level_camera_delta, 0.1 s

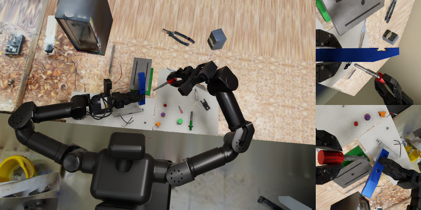R 71 1177 470, -58 80 16, -59 -55 60, 29. L -86 1263 421, 89 33 32, 46 -56 -69, 26. Camera 1445, 0 96 28, 100 0 0

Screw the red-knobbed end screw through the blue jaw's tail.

R491486498508494497471 L498497506498490498474
